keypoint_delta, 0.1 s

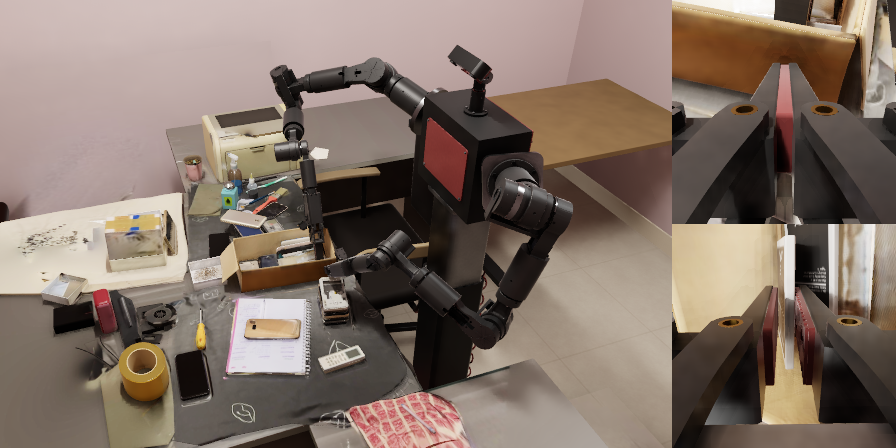R -51 1234 1596, 13 86 -49, -21 50 84, 10. L -24 1220 1535, -39 62 68, 87 1 49, 0. Camera 1282, 0 56 83, 100 0 0

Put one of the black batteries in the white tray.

R499499500498505508502495491 L500500500
